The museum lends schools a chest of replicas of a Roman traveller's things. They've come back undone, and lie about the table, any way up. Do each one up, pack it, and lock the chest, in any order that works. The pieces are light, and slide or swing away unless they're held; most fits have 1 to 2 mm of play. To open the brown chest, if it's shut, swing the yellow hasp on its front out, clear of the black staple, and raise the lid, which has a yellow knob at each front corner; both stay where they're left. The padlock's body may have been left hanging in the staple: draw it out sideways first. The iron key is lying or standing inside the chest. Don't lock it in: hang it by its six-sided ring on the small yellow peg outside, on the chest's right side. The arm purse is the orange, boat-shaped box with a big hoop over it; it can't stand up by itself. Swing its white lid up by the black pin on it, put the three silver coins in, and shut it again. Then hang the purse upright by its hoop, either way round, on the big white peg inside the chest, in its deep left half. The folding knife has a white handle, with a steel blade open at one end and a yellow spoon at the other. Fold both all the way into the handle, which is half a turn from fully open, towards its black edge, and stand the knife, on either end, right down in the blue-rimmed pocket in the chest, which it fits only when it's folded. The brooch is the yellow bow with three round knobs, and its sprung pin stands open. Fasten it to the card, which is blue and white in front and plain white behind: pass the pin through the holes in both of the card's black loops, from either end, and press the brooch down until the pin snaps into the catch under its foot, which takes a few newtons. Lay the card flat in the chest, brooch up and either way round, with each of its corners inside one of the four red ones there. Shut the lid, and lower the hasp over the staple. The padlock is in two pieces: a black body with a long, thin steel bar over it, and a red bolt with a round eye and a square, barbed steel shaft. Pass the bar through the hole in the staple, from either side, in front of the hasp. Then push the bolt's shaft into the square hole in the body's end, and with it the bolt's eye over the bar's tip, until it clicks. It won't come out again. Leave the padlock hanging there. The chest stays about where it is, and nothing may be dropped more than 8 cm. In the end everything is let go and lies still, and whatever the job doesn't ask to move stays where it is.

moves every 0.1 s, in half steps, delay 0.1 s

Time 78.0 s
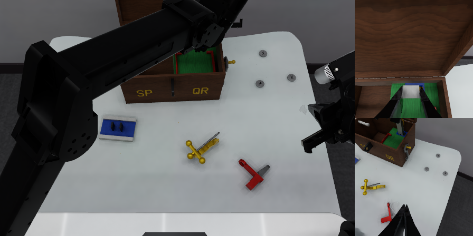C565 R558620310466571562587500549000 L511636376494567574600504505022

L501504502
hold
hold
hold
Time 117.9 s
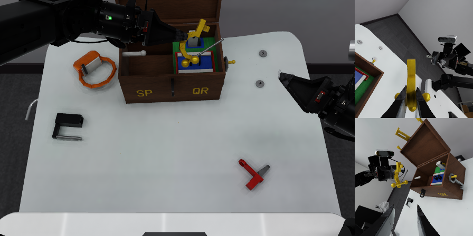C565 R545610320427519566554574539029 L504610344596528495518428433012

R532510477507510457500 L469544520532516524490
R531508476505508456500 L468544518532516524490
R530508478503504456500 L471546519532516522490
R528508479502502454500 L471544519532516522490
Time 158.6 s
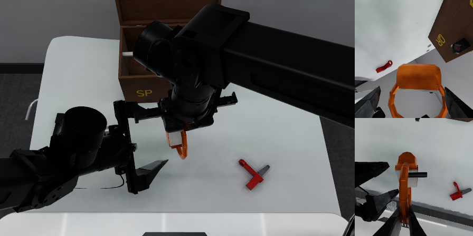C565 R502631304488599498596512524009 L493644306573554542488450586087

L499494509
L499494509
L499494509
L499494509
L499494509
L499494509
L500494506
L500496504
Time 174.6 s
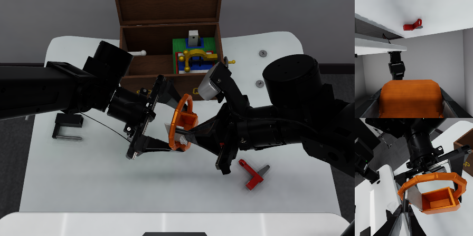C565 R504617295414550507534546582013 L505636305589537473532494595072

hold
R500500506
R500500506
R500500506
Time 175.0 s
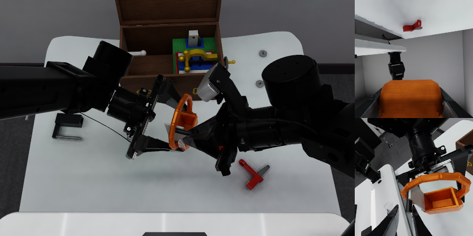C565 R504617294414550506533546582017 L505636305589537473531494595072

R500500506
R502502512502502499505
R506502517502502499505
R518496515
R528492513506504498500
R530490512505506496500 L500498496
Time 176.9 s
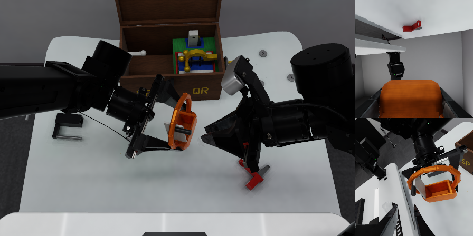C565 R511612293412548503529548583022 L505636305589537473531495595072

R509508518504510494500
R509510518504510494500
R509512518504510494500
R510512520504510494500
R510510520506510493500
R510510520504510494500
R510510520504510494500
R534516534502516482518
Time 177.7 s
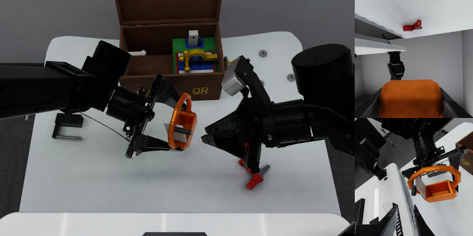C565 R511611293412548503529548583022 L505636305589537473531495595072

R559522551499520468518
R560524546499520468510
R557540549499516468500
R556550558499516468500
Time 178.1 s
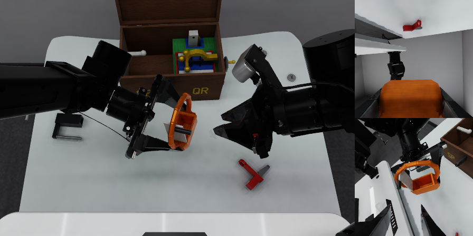C565 R518613299419558507540546579039 L505636305589537473531495595072

R559554568500518466500
R543540548501514474500
R543540548502512476500
R549546557501514474500
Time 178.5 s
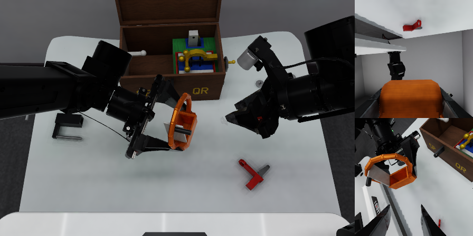C565 R524619308427567510549543576039 L505636305589537473531495595072

R557556567501516468500
R545540547501512474500
R544540545502510476500
R550546554501512474500
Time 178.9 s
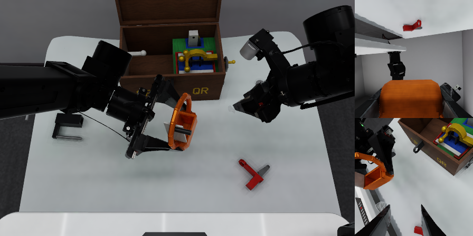C565 R529625316435575512557538573039 L505636305589537473531495595072

R558556564499514468500
R545540547501510474500
R544540545499510475500
R551546552498512473500
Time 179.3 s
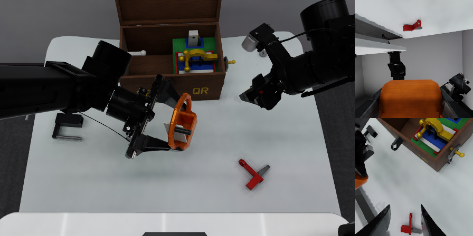C565 R534632325443581513564534569039 L505636305589537473531495595072

R561558561497514469500
R548540542501510474500
R548540542501510474500
R552544553500512472500
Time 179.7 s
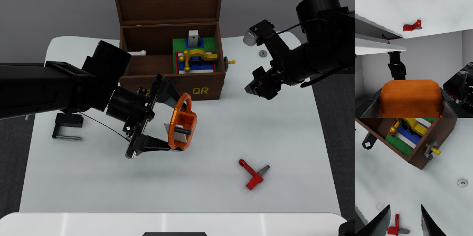C565 R539639333452587514570528565039 L505636305589537473531495595072

R561556561497514469500
R549538541499510475500
R549538540499510475500
R552546547498512471500
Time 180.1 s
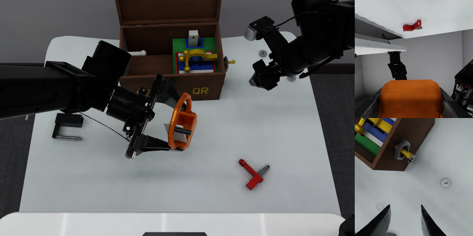C565 R544646342461591514576523561039 L505636305589537473531495595072

R559554551496514467500
R552540538498512473500
R545536528499510475500
R539536524499510475500
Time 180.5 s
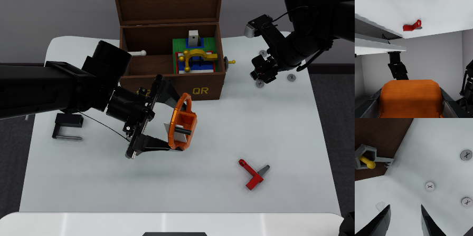C565 R549653349472595514580516557039 L505636305589537473531495595072

R537536520497510475500
R536528517498510477500
R535524515499510479500
R534520511499508481500
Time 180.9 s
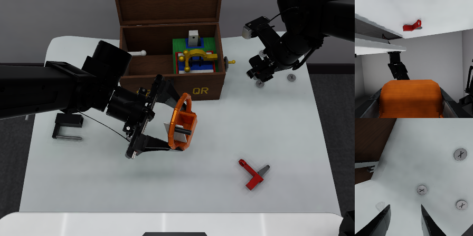C565 R550658352479597513583511554039 L505636305589537473531495595072

R531518510499506481500
R532518512499506481500
R531518510499508481500
R533518507500508483500
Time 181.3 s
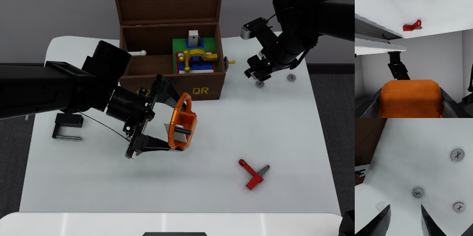C565 R551661354483598512584508553039 L505636305589537473531495595072

R532512505501506485500
R529506504501504487500
R529504504501504487500
R529504502501504487500
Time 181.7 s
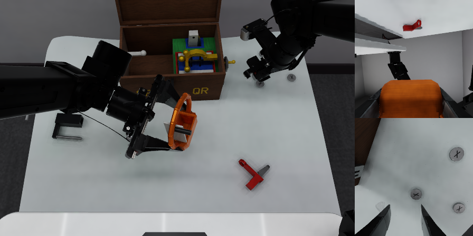C565 R551662354484598512585507553039 L505636305589537473531495595072

R529504502501504487500
R529504502500504487500
R529506502500504487500
R528506500500504487500
R530506500500504487500
R530506500500504487500
R530506500500504487500
R530506500500504487500
R530506500500504487500
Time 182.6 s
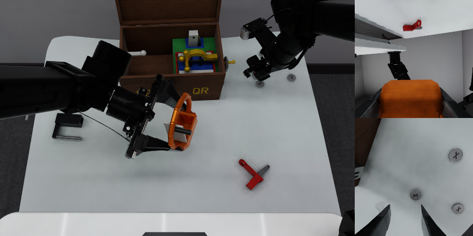C565 R552662355485598513585506552039 L505636305589537473531495595072

R523504498498504490500
R514504497500502494500
R506502498
R504502500
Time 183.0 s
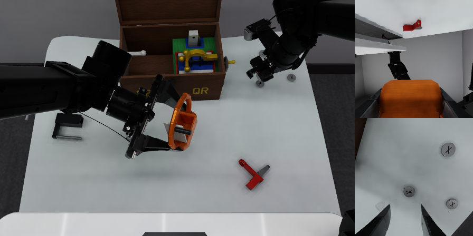C565 R554662354488599512586504551039 L505636305589537473531495595072

R503500503
R503498503
hold
hold
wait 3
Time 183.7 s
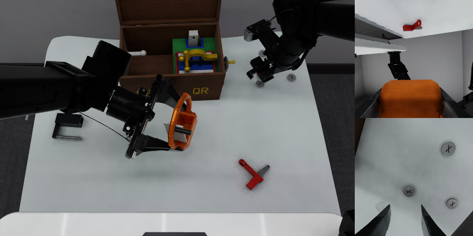C565 R555663354489599512586503551039 L505636305589537473531495595072

hold
hold
hold
R495522504
R493546509
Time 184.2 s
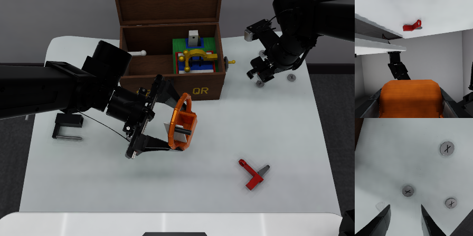C565 R555663355489599514586502551039 L505636305589537473531495595072

R496542506
R499534503
R498532505
R497532503
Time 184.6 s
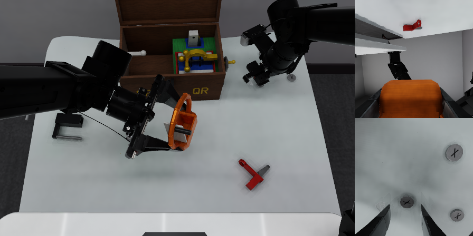C565 R554670356489598514586502551039 L505636305589537473531495595072

R497524499
R500510500498502501470
R501506497498502501470
R501504497498500501483
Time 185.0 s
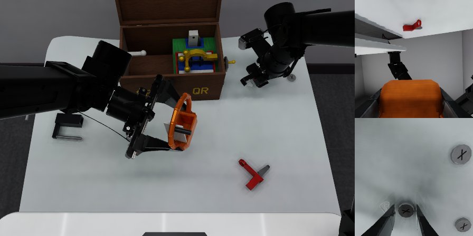C565 R553673356489599513586502551020 L505636305589537473531495595072

R501504497498500501491
R501504497498500501491
R501504497498500501491
R501476497
R500450496
R500456496
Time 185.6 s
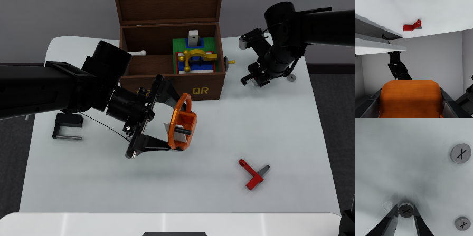C565 R554669356490599512586503551020 L505636305589537473531495595072

R500478500
R500498496
hold
hold
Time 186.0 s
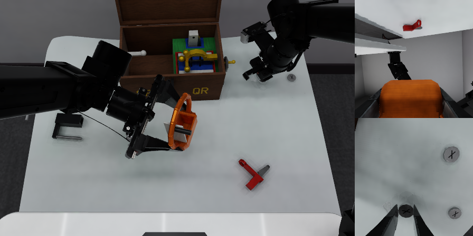C565 R554667356490599513586502551020 L505636305589537473531495595072

hold
R491472486503488508490
R480444475507476514490
R464428460511466519490
R456430450513464519490
R447438438511462519490
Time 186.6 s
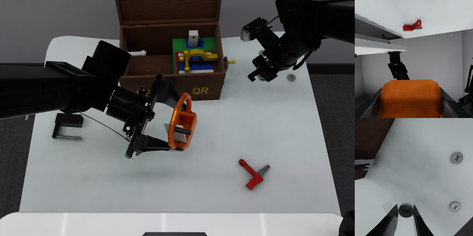C565 R549655349478596516576507565020 L505636305589537473531495595072

R442438434512462521490
R440438430512464521490
R439436429510464522490
R439438427510464520490
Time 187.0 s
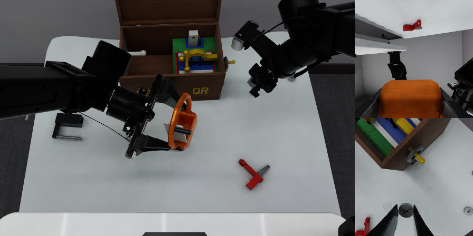C565 R539643337462591517558509581020 L505636305589537473531495595072

R438440425510464520490
R438442425510464520490
R440442424510464522490
R440444424510464522490
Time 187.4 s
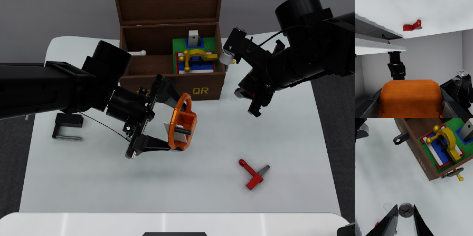C565 R528631323449585513537508592020 L505636305589537473531495595072

R439448427510464520490
R446458439509468518490
R457472452506474515490
R466480466505480513490
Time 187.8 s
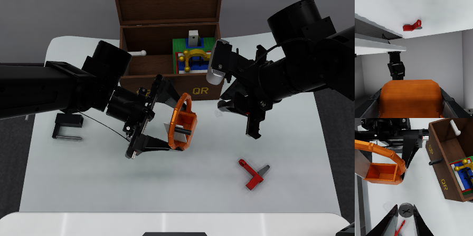C565 R519623312438578507517505598020 L505636305589537473531495595072

R473484474504484511490
R473490480504484511490
R475496484503486509490
R476498487503486509490
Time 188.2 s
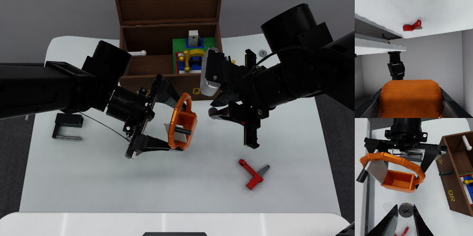C565 R515622308434575503508503600020 L505636305589537473531495595072

R479500491503488508490
R479500491503488508490
R479502491503490508490
R479500491503490508490
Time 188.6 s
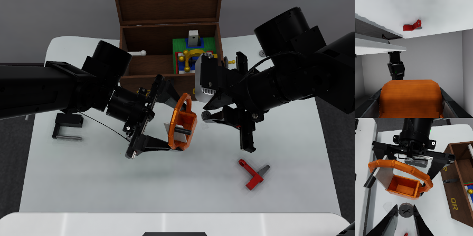C565 R512622306431573501502501600020 L505636305589537473531495595072

R485500493503492508490
R490500495500494506490
R493500498
R495498498
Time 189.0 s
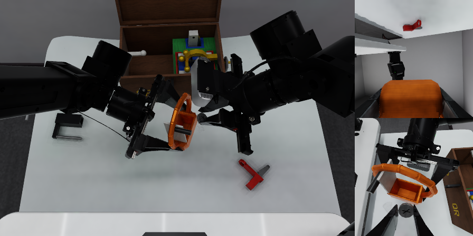C565 R511622305430571499499501600020 L505636305589537473531495595072

R496498500
R496498500
R496496500
R495496498
R495498498
R496496500
R496496500
R495498498
R495498498
R495496498
R470508500
R447518500
R448524504
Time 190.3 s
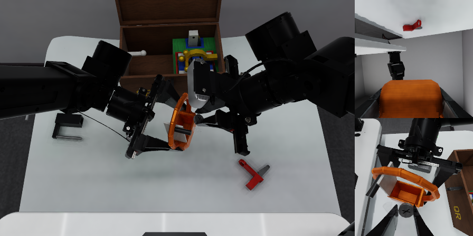C565 R506624305430571497497501600020 L505636305589537473531495595072

R464524507
R483518506503502501514
R496510506502502499512
R500504504500502500508
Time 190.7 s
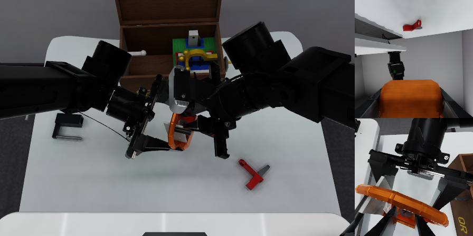C565 R502627305430571498498500600030 L505636305589537473531495595072

R499502503
R513488501
R527474503
R534462500
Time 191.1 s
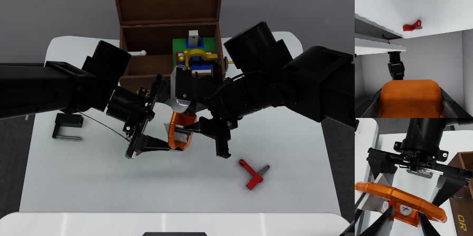C565 R505626306430572499500501600030 L505636305589537473531495595072

R533460496
R521476492
R506490493
R498496494
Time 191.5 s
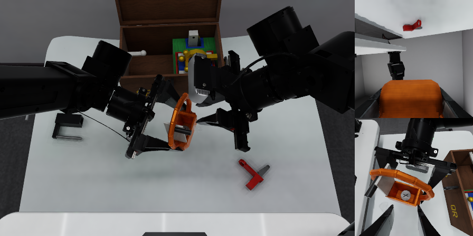C565 R510621306430572499500501600030 L505636305589537473531495595072

R497496497
R495496498
R497496497
R497494497
R495496498
R495496498
R495496498
R495496498
R495496498
R497496499
R498496501
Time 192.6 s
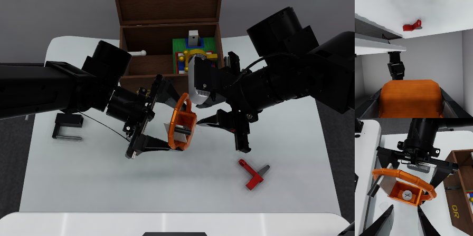C565 R510621306430571498499501600030 L505636305589537473531495595072

hold
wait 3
R526500514498506490509
R555500529495512481509
R562506530495514476505
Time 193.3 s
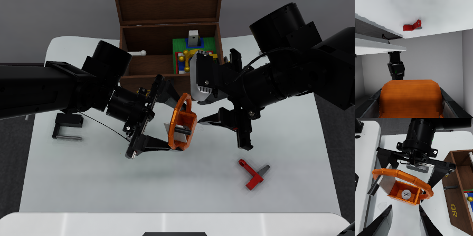C565 R513619309432573500502502600038 L505636305589537473531495595072

R562522530494512477500
R562530535494510479500
R564534540494512479500
R562536541494510479500
